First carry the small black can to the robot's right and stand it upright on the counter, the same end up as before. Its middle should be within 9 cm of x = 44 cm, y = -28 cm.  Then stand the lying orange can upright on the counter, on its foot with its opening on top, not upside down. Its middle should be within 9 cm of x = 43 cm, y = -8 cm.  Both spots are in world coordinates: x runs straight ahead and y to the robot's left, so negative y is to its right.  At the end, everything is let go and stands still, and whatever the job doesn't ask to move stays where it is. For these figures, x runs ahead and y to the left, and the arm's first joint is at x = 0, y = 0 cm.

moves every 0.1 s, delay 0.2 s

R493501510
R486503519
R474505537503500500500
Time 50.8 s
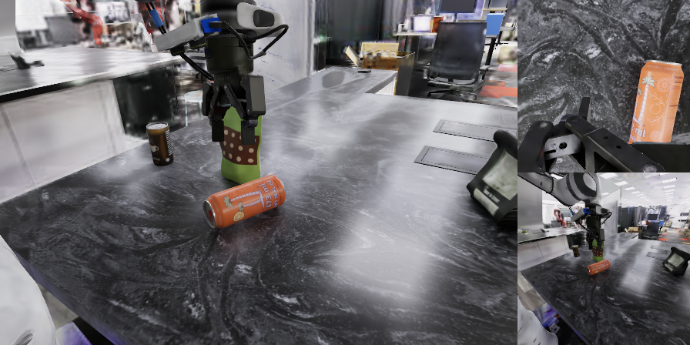C528 R487557379497595469437522575087e421477303

R465506552505500500500
R460506560507500499500
R459505564508501499500
R459505564508501500500
R460505564508501500500
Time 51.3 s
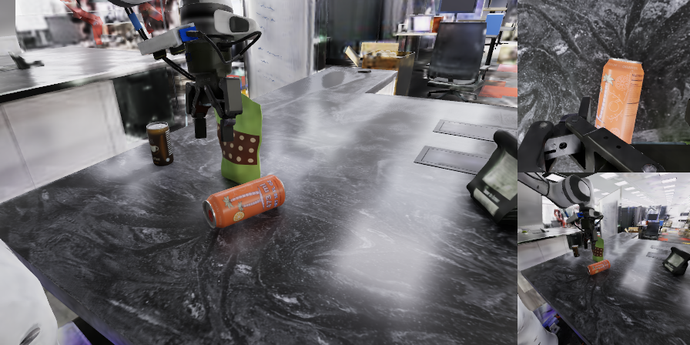C528 R474560395499597474436519575087e422477306

R460505564508501500500
R460505565508501501500
R459505566508501501500
R459505566508501501500
R459505566508501501500
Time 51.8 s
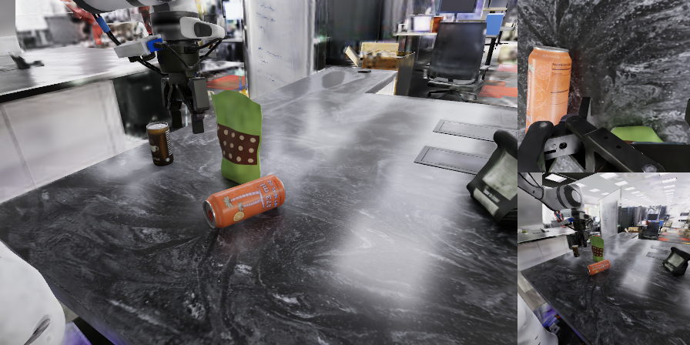C528 R457563419501599486436511576087e425477314

R458506566508501501500
R458506567507501501500
R459506567507501501500
R464505563506501500500
R468505559505501500500
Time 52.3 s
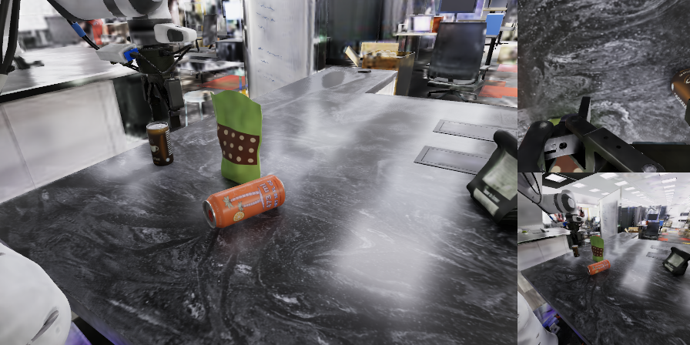C528 R442566438500600495435504576087e428479323

R476503549503501500500
R482502540
R490499528
R496498519
R500496512
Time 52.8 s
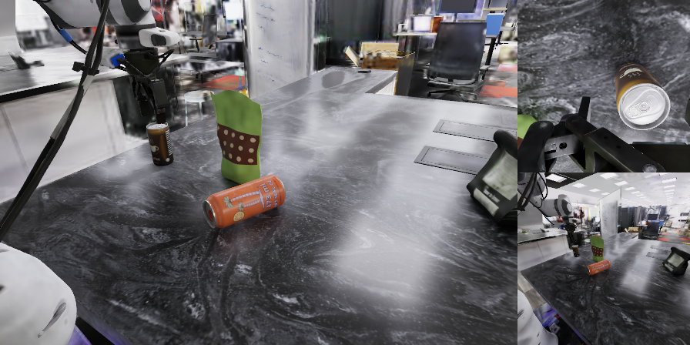C528 R431569454500600499435500576087e432482334

R501496507
R501496505
R501496504
R500497503
R500498501
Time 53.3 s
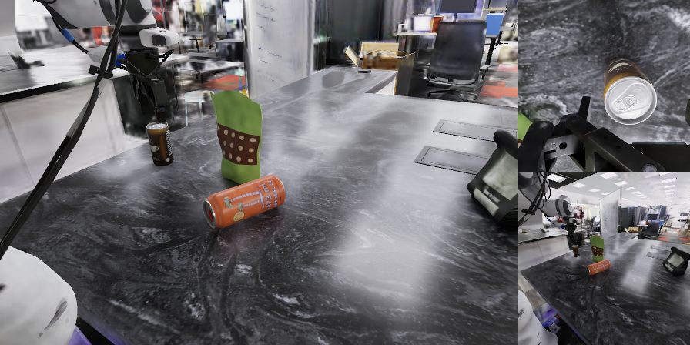C528 R432568456500600500436500576087e433483337

hold
hold
hold
hold
hold
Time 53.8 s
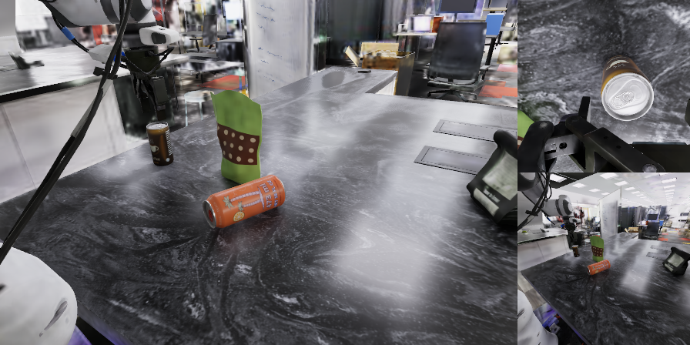C528 R432568457500600499436501577087e433483338

hold
R502509499
R504517498
R505525498
R505528499
R505527500
R505523500
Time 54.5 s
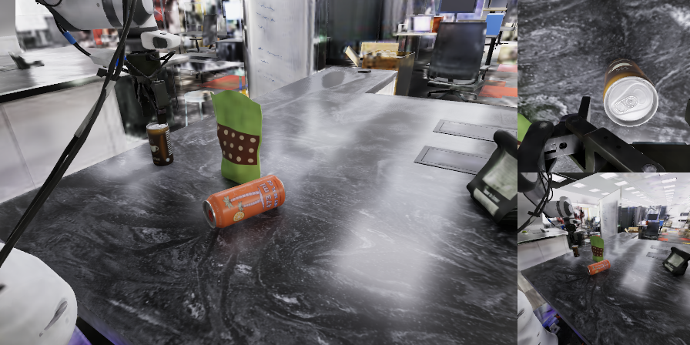C528 R432573456500600497436502576087e434484339

R505519500503501499500
R505515499503501499500
R505513499503501499500
R505513499503500500500
R505513499503500500500
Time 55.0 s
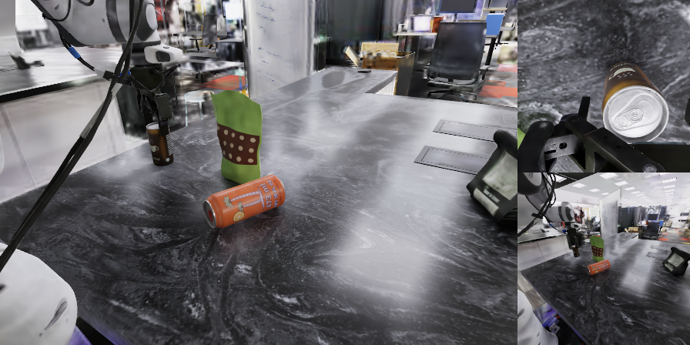C528 R432578456500600497436502577087e434485340

R505513499503500500500
R505510499
R505507499
R506505499503500499460
R506504500503500499460
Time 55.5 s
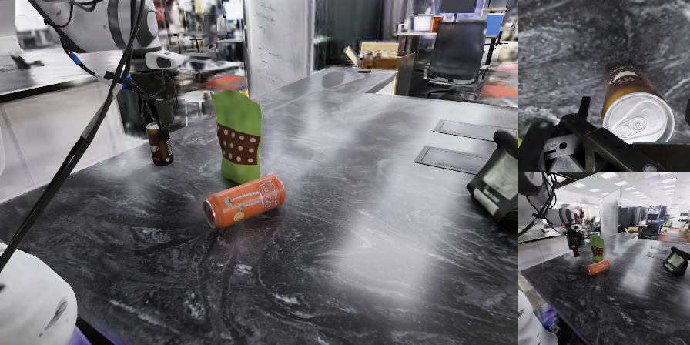C528 R432581456500600497436502577087e435485341

R505503498502500499460
R504501497501500499460
R502499497501500500460
R501497497501500500460
R500497498501500500460
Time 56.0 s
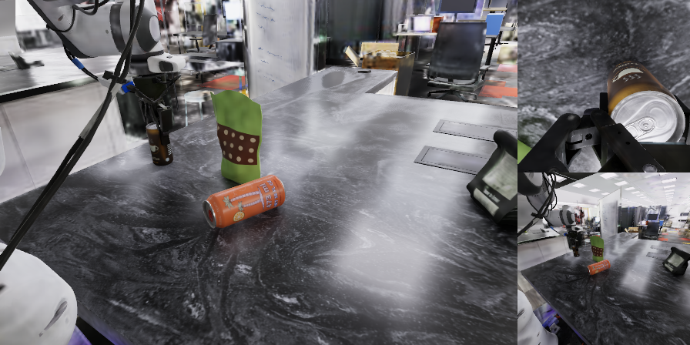C528 R433583456500600499436501577055e435485340

R500497498500500500460
R499497499500500500460
R499497500
R499497500
R499498500
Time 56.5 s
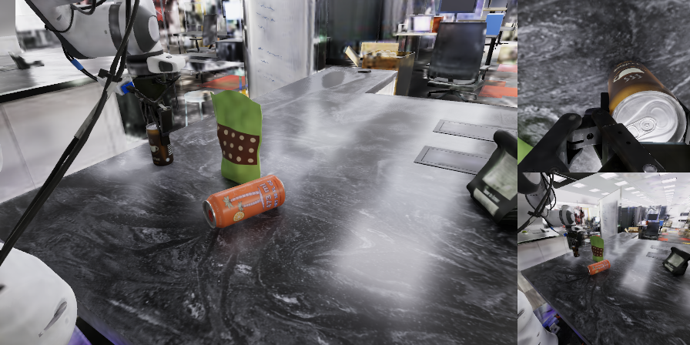C528 R434582456501600500436501577055e434484339

hold
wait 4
R500487499
R501474497
R508454487
R514439478
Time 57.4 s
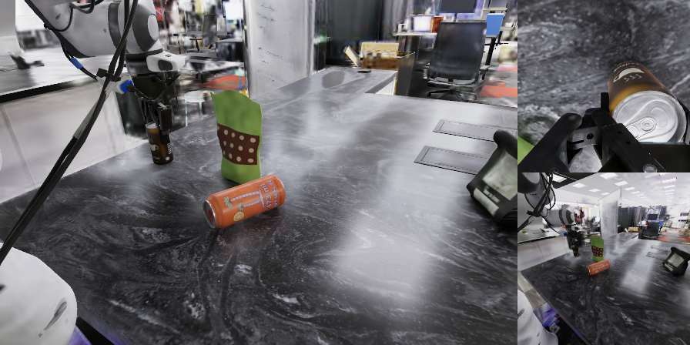C528 R433581456501600500436500577055e433483337

R524437464
R531442453
R537456443499501500490
R540469436
R542482431
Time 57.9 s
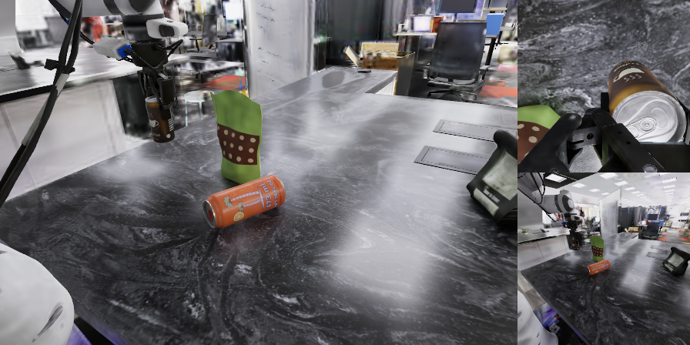C528 R442559445500600500437500577055e429479325

R543489430499502500490
R544494429
R545497430
R546499431500502500490
R546500433
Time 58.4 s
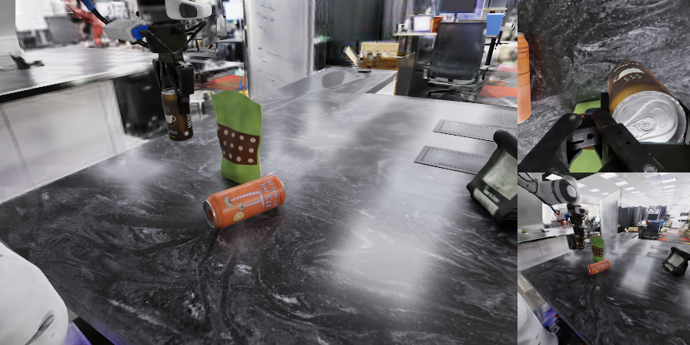C528 R461553419500600500439500579055e421477306

R547501435
R548501437500501500490
R550501439500502499490
R553501441
R556500442
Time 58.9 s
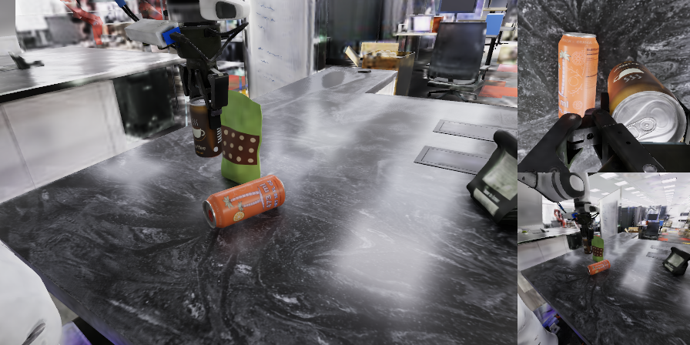C528 R480554396499600501441498581055e415478295

R559500444498501498490
R561500447498501498490
R563500449497501498490
R564500451497501498490
R567501454497501499490
